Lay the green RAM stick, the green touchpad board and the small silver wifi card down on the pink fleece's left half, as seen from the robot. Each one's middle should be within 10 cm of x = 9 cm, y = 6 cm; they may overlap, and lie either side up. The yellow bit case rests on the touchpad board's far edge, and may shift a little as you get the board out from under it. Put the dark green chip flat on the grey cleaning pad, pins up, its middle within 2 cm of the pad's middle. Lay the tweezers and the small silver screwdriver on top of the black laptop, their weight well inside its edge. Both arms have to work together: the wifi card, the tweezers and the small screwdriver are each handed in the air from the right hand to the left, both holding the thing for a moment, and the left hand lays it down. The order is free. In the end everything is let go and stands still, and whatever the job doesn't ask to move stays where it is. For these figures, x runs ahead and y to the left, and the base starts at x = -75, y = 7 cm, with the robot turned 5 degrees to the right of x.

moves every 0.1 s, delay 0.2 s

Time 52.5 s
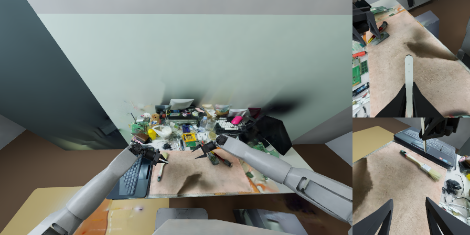C547 R527673321416543467452470583047e633616255 L480669306583551477460524411008e389629221 E500547

R500502514511490491506 L466510497512511516493
R501503513511490491500 L466510496511511515493
R501501514511490491506 L466509496511511515493
R502502514511490491500 L465509496511511516493
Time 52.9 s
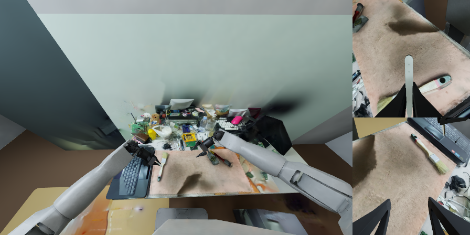C547 R529676326430562463434466567055e630614261 L466673304565572475441527424008e381621222 E500547

R501503513511490491506 L464510496511511516493
R501502513511490491500 L465510496510511516493
R501502512511490491505 L465510496510511516493
R500502513511490491500 L465509496511511515493
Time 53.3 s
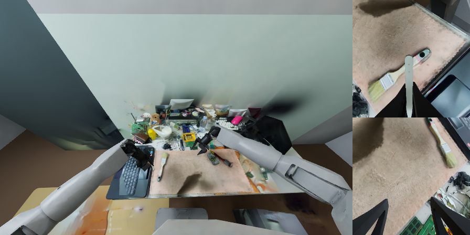C547 R531678331446577465421467551061e627612267 L454676303545587478425523438008e375615221 E500547

R500502512510490491506 L465509495511511515493
R500502512510489491505 L464511493510511516493
R500502512511489491506 L465510494510511516493
R500502512511490491500 L467510494510511515493
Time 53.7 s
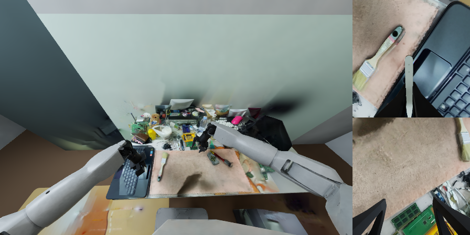C547 R534681336463588471410473534068e624611271 L441679302523596487413514452008e370609219 E500547

R499501511511490491506 L466510494510511515493
R499502511511489491500 L465510493509511515493
R499502511511489491506 L475521494506508511493
R499502511511489491500 L485531495504505507493
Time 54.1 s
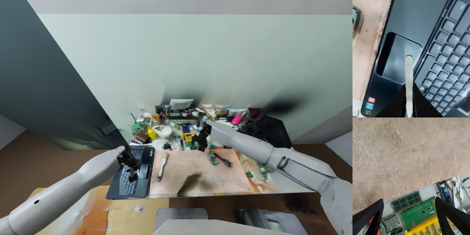C547 R536683340478595480403482518074e622610274 L430682300505600497406504465008e367605216 E500547

R499502510510490492505 L495528497501502503493e504507498
R499503510510490492500 L500519496e503505501
R499507509509491493505e495494509 L499507502501500500517
R498512507507492494500e495494509 L496498510503500500517
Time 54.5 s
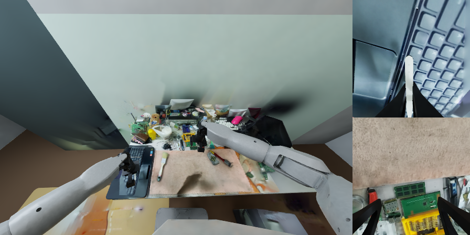C547 R537684345494600493400494502079e620609277 L427693295500600496405499470008e367604214 E500547

R497515505504496497500 L495499505502500501515
R496518503 L496500503
R498517500 L497491502
R499512499 L497481502
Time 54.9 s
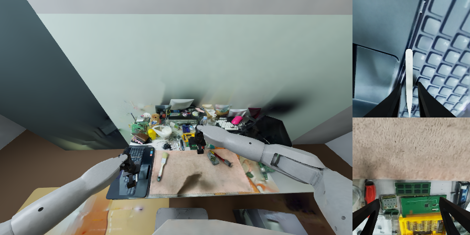C547 R537689347500600500400500493082e618608279 L427693297501600498405501469023e367604214 E500547

R497508496e500494505 L497483502
R497504497e501491507 L497484502
R498500500 L498485501
R497493507 L500484501
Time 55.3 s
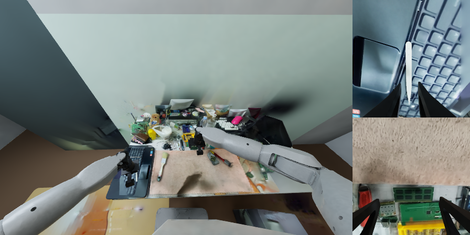C547 R537695344501600498400501492082e617608279 L426686298500600499405500469023e365601214 E500547

R497495504 L499486503
L497488503
Re501493505 L498489502
Re501491506 L499490502
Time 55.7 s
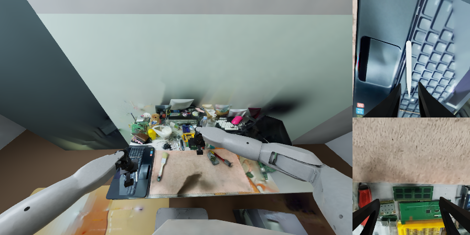C547 R537693346501600500400501493082e617607280 L426682298501600499405500469023e364599214 E500547

L498491502
R500496504 L498491503
L499492502
R501502498 L499495502
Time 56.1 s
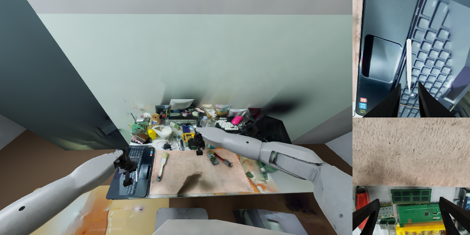C547 R536693346500600499400500493082e617606281 L426679298501600499405500469023e363597215 E500547

R500502498 L499498502
L499499502
L499499502
L498499502
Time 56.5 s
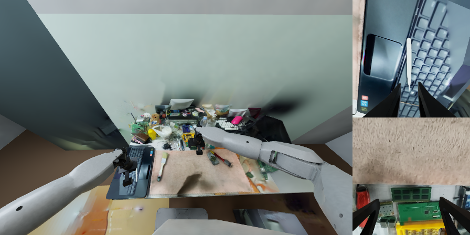C547 R536693346500600499400500493082e617605281 L426678298501600499405500469023e362596215 E500547

L499499502
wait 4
R499503501
R498506503
R499505502
R497505501
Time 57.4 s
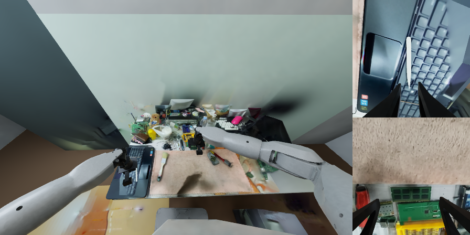C547 R537694347500600499400500494082e617605282 L426678298500600499405500469023e362596215 E500547

R497506502
R498507502e496498505
R498507501e496498504
R499507501
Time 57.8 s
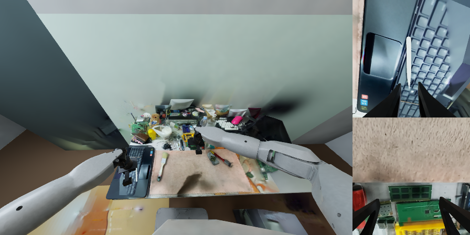C547 R536697347500600499400500494082e615606282 L426678298500600499405500469023e362596215 E500547

R498504503
R499505502
R499506501
R500505501
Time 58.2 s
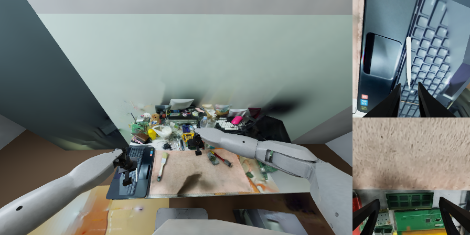C547 R535699347500600499400500494082e615606283 L426678298500600499405500469023e362596215 E500547

R499505501
R499505500
R499506499
R499505499
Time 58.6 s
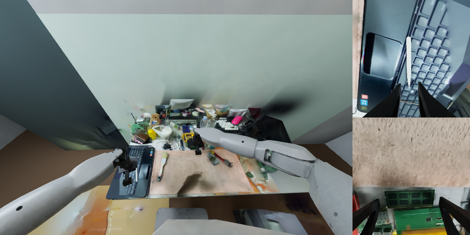C547 R535699349500600500400500494082e614606283 L426678298500600499405500469023e362596215 E500547

R500500500
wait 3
R500501500
hold
R500501500500500500471
R500501500500500500471
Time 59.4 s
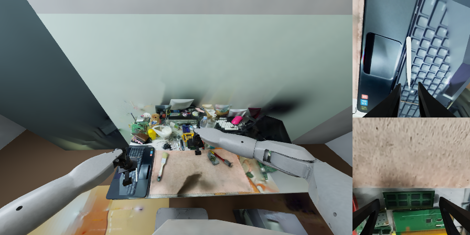C547 R535700349500600500400499494083e614606283 L426678298500600499405500469023e362596215 E500547

R499501499500500501483
R498501499500500501489
R498501499500500501489
R498501498500500500489
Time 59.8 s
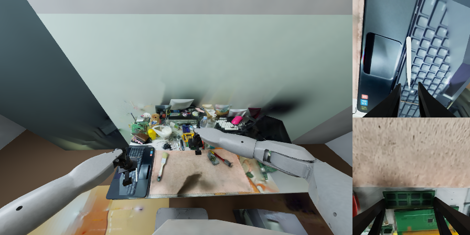C547 R536700349500600500400500494066e614606283 L426678298500600499405500469023e362596215 E500547

R499494498
R499487499
R496473494500503500490
R492462490500506500490
R486471483501511500490
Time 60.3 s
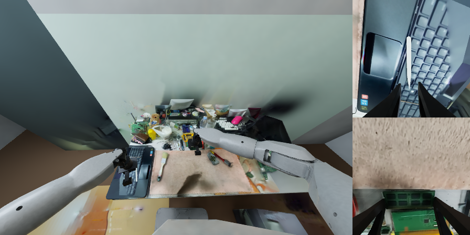C547 R533696345500600498400499496066e615606283 L426678298500600499405500469023e362596215 E500547

R481485479501513500490
R482498476500511499490
R480504469498510499490
R477502468498512500490
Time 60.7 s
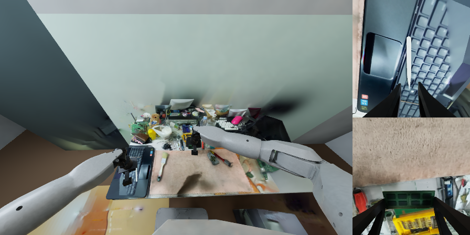C547 R527689340500600501401499513066e616606282 L426678298500600499405500469023e362596215 E500547

R479499474499511500490
R478498474500511500490
R478498472500512499490
R480497475499510500490
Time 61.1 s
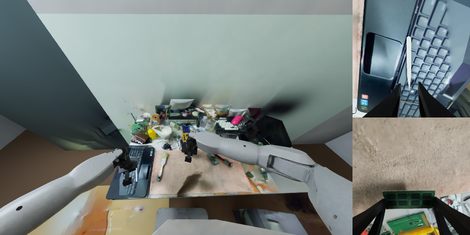C547 R520690331500600501404500528066e613611280 L426678298500600499405500469023e362596215 E500547

R478499473499511500490
R479498473499513500490
R480498474499511500490
R484506479499507500490
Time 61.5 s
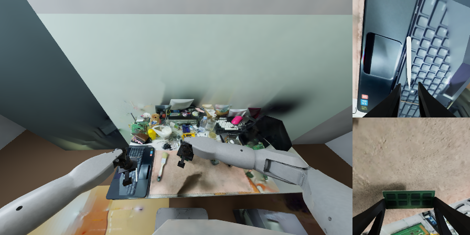C547 R511689320499600500411499546066e609616278 L426678298500600499405500469023e362596215 E500547

R490511486500505499490
R493513490500504499490
R495512492499504499490
R497508494499503499490
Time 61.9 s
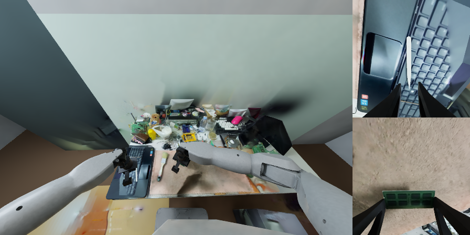C547 R506692315499600501414499551066e607619276 L426678298500600499405500469023e362596215 E500547

R500507497
R501507500
R502508501
R502508500
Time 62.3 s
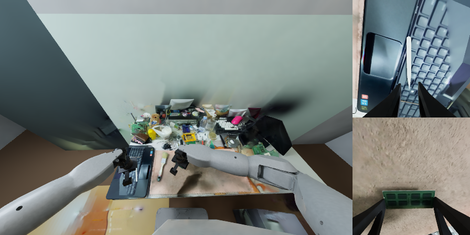C547 R505696313499600500416499554066e605621275 L426678298500600499405500469023e362596215 E500547

R501508499
R502506499
R502503499
hold
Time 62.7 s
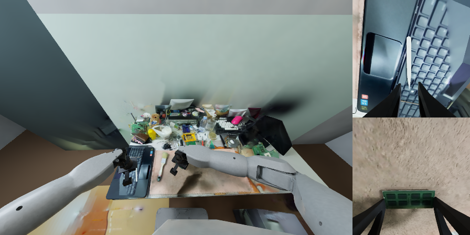C547 R505698313499600500416499554066e604622274 L426678298500600499405500469023e362596215 E500547

hold
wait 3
R500501500500500500515
R500501500500500500515
R502480504500502500509
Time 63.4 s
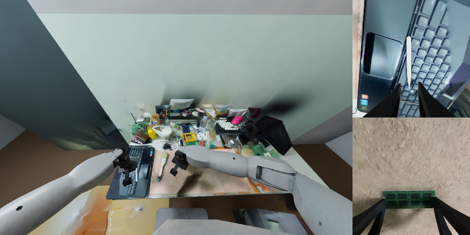C547 R505698313499600500416499554068e605622274 L426678298500600499405500469023e362596215 E500547

R504460509500505500500
R509465520500511501489
R515480537502516501491
R516497526501513500495
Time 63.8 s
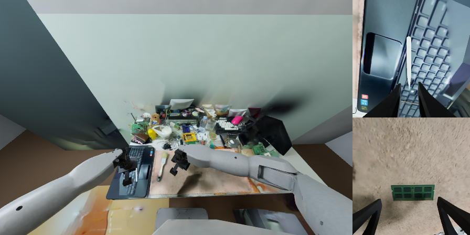C547 R506688317499600500421499561070e606620275 L426678298500600499405500469023e362596215 E500547

R517502522499513499491
R516502523498515500491
R511499522500513500495
R512499523500513500492e502494505
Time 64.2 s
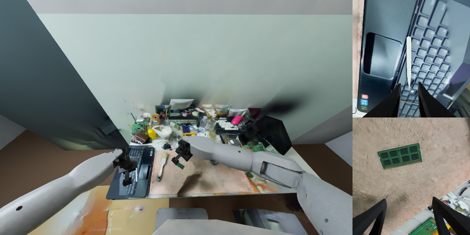C547 R513688327500600500434500575058e607618277 L426678298500600499405500469023e362596215 E500547

R514497528500515500492e501493506
R513497525500512500495
R513496527501513500491
R514497528500516501491
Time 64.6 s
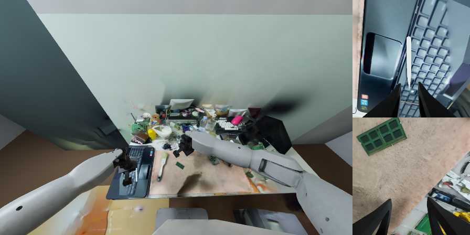C547 R517687336500600500446500584049e607617278 L426678298500600499405500469023e362596215 E500547

R511499521500512501495
R513499524500513500492
R515499527499516500491
R511498522500512500495
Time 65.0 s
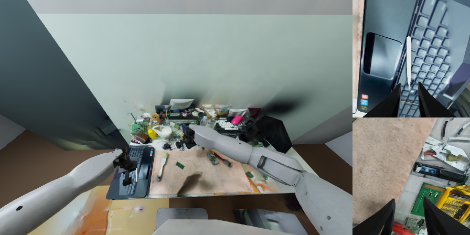C547 R523686347500600500464500593033e607616279 L426678298500600499405500469023e362596215 E500547

R511499520500511500494
R509499519500511500493
R506498517500509501500
R505505513500507501500
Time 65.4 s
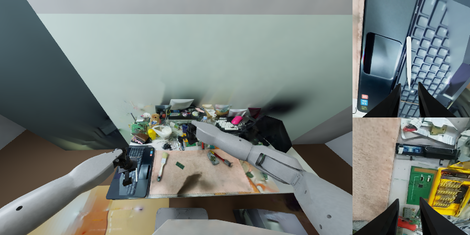C547 R528686354500600500477500597024e605616280 L426678298500600499405500469023e362596215 E500547

R504509510499506501500
R503511509500506500500
R501506504500503500500
R498506500
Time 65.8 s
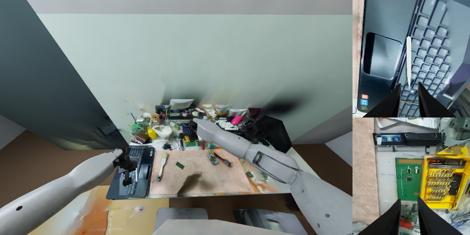C547 R530688359500600501485500599023e603616281 L426678298500600499405500469023e362596215 E500547

R499508500
R499510500
R499509498
R498507499
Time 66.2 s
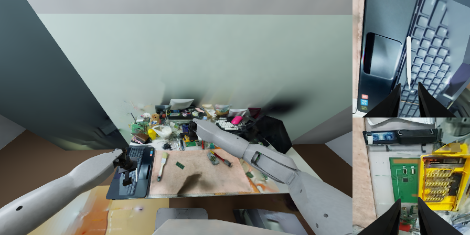C547 R530690360500600501486499599023e602617281 L426678298500600499405500469023e362596215 E500547

R498506499
R498507499
R499505499
R499503499
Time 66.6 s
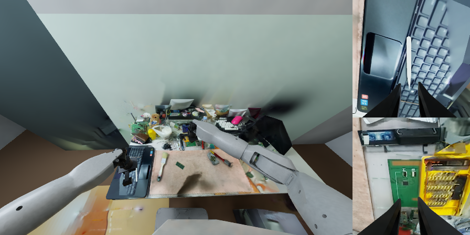C547 R530692360500600501486499599023e601618280 L426678298500600499405500469023e362596215 E500547

hold
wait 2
R499506495
R499514490
R500517490
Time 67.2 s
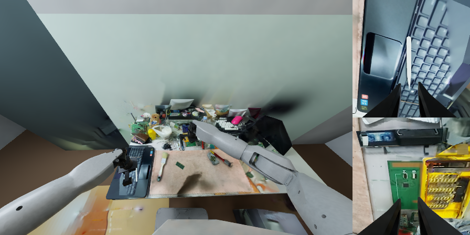C547 R530693360500600501486499599023e601619279 L426678298500600499405500469023e362596215 E500547

R501516493
R500512498
R499509499
R499507499
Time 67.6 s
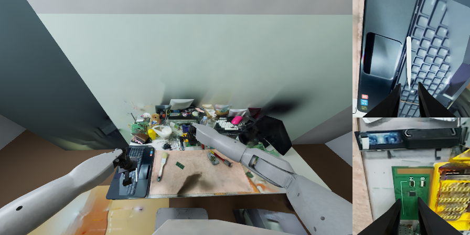C547 R530699357500600500487500599023e600621278 L426678298500600499405500469023e362596215 E500547

R500506500
R500507498
R501508496
R502509493
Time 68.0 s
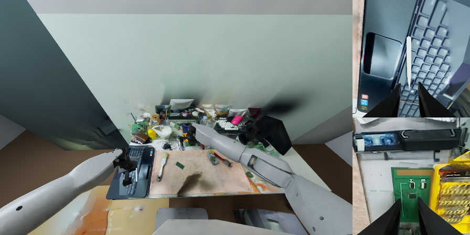C547 R530699358499600500487499599023e600621278 L426678298500600499405500469023e362596215 E500547

R503509490
R504508485
R504508481
R504509479e506509487
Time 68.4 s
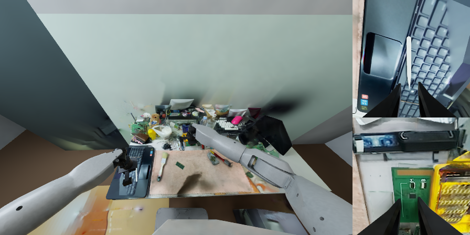C547 R529699358499600503486497599023e600622277 L426678298500600499405500469023e362596215 E500547

R505509480e506509487
R505510481
R506510483497500499500
R506509486497500499500
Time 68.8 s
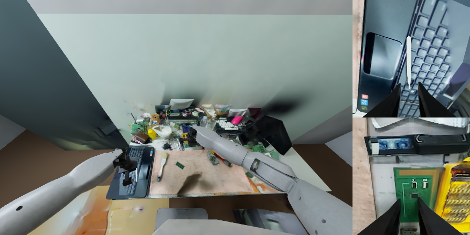C547 R529699353498600503485496599023e602623274 L426678298500600499405500469023e362596215 E500547

R505509488497500499500
R505499489497500499500
R505490490497500499500
R503487500498501499540
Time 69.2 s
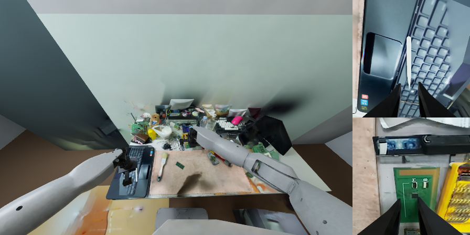C547 R530699351499600501485499599023e604623274 L426678298500600499405500469023e362596215 E500547

R499486513500501499540
R498491512501501500533
R497493507501500500513e495502501
R500498501500500500505
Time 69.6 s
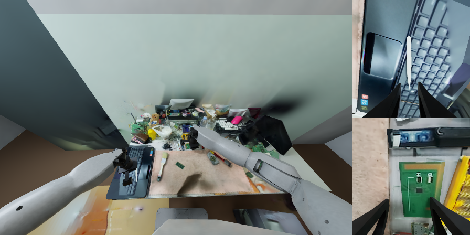C547 R531697352500600500486500599065e604622274 L426678298500600499405500469023e362596215 E500547

R500502497
R500500500
R500500500
hold
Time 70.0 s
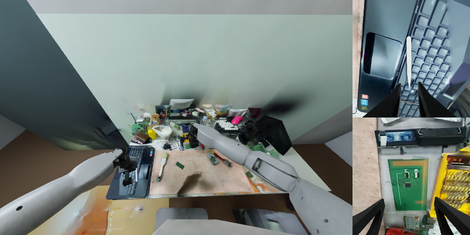C547 R531695353500600500486500599069e603622275 L426678298500600499405500469023e362596215 E500547

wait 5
R497500500
R495501499
R493502499
R492502499500499500500
R493502499
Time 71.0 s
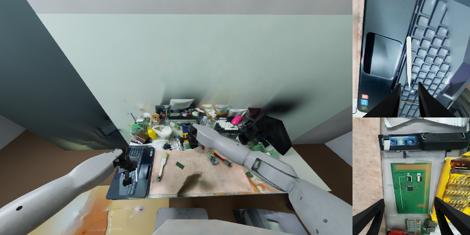C547 R529695353499600500486500599069e602623275 L426678298500600499405500469023e362596215 E500547

R494502499
R494503499501499500494
R494503500501499500494
R495503500e492506497
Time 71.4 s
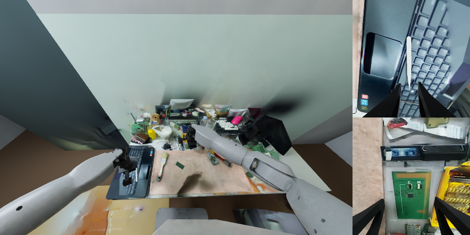C547 R526696352499600500485500599065e600623275 L426678298500600499405500469023e362596215 E500547

R495504500e492507497
R494508497
R496508497
R499507498
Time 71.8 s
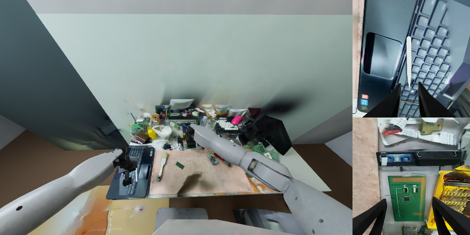C547 R524697353499600501484499599063e598625274 L426678298500600499405500469023e362596215 E500547

R500507500
R501507500
R500506499
R500506499
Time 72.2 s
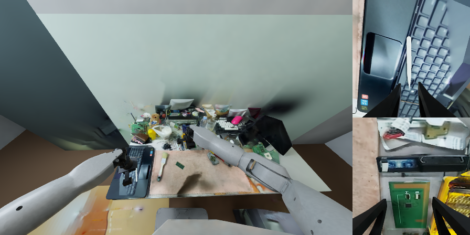C547 R525699353499600501484499599063e597625274 L426678298500600499405500469023e362596215 E500547

R500506500
R500506500
R500506500
R500500500
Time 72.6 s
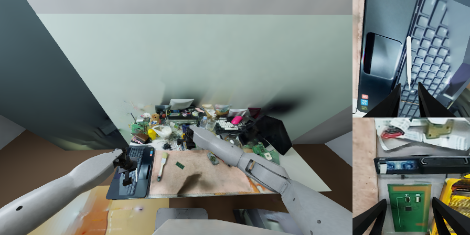C547 R524700353499600500484500599063e597626274 L426678298500600499405500469023e362596215 E500547

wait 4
R500502500
R500502500500500500479
R500502500500500500479
R500501501500500500488
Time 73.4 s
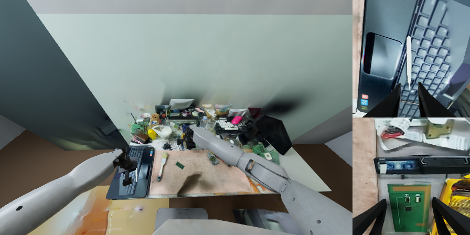C547 R524700352499600500484500599054e597626274 L426678298500600499405500469023e362596215 E500547

R500501501500500500490
R500501501500500500490
R500501501500500500490
R500494500
R500487498
R496473488500498500490
R491462480500496500490
